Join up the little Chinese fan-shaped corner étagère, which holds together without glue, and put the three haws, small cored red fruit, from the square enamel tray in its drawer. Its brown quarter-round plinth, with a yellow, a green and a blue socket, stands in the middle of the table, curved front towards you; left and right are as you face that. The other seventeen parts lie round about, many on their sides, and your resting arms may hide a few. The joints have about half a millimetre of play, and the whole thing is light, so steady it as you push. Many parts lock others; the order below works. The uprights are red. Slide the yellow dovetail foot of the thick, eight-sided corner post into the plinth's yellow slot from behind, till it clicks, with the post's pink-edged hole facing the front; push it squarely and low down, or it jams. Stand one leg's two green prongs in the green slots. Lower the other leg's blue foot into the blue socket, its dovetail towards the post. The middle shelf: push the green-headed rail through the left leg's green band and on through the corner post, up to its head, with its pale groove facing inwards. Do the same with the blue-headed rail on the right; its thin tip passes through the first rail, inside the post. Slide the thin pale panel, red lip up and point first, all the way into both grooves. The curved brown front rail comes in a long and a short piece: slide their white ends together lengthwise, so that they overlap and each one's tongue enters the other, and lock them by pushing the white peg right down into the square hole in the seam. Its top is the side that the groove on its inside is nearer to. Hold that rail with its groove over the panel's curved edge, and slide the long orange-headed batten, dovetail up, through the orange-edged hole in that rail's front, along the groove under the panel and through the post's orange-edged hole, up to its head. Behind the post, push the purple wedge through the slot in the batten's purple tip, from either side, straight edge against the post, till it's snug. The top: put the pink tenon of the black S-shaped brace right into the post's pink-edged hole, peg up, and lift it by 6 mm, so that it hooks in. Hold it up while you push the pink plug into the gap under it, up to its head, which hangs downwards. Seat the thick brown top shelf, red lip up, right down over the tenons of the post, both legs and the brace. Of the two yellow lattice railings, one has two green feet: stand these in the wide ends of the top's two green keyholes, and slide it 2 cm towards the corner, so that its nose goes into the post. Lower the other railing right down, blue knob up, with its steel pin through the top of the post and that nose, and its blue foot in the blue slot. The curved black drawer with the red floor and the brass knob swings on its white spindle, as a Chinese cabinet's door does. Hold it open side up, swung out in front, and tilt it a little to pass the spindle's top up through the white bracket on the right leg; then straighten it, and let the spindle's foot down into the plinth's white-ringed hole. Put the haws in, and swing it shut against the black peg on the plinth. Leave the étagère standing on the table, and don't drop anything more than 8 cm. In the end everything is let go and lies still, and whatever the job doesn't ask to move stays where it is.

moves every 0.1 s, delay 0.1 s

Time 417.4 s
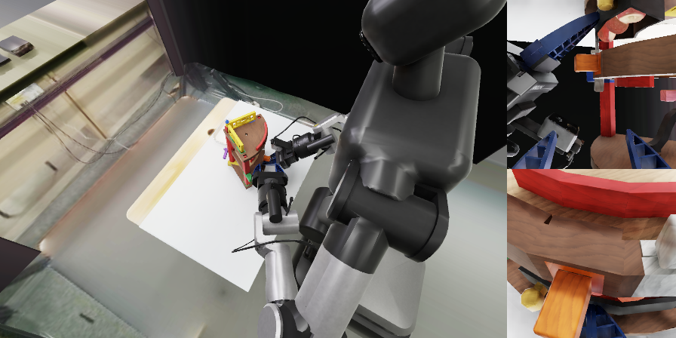C559 R512719384420560498498500600000e624645409 L515686365498540592400499498054e521635238

R498499502
R498499502
R498499502
R498499502
R498499501
R498499501
R499499501
R499498501
R499498501
R499499501
R499499501
R499498501
R507496500
R515493499
R514496499
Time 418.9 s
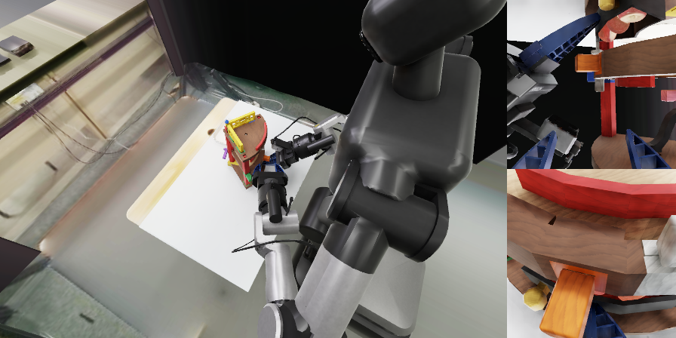C559 R514718384420559499498500600000e625645408 L515686365498540592400499498054e521635238

R512497500500501499540
R511496500500501500540
R512497499500500500529
R510498499500500500509
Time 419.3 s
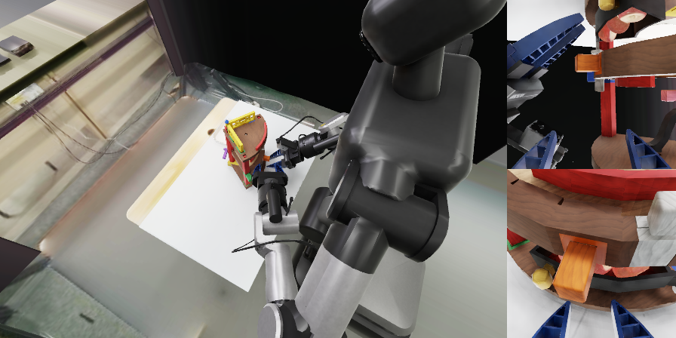C559 R518716383420560499499500600035e630644408 L515686365498540592400499498054e521635238

R508497499
R507497499
R507497499
R507497500
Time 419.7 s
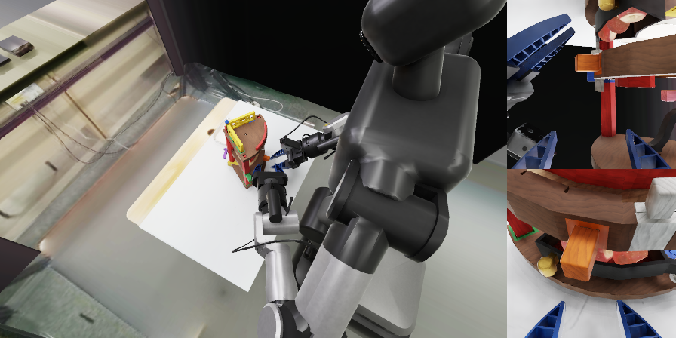C559 R521716383420560499499500600040e633642407 L515686365498540592400499498054e521635238

R506498500
R503499500
hold
hold
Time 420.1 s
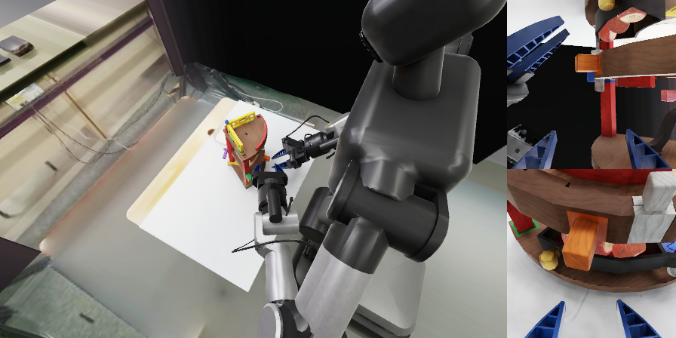C559 R523715383420560499499500600040e635642407 L515686365498540592400499498054e521635238

hold
hold
hold
hold
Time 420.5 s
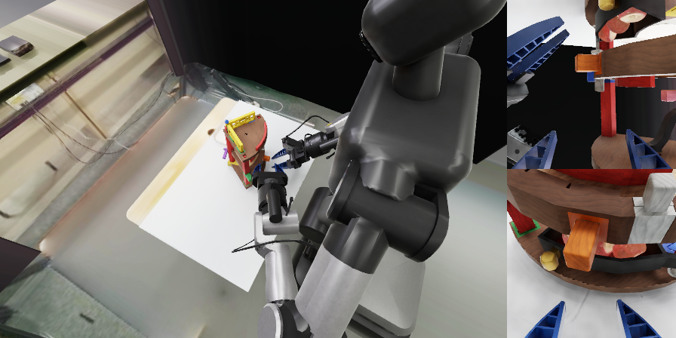C559 R523715383420560499499500600040e635642407 L515686365498540592400499498054e521635238

hold
hold
hold
hold
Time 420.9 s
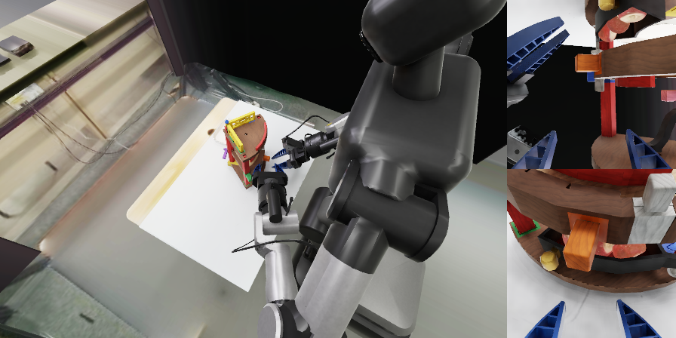C559 R523715383420560499499500600040e635642407 L515686365498540592400499498054e521635238

hold
hold
hold
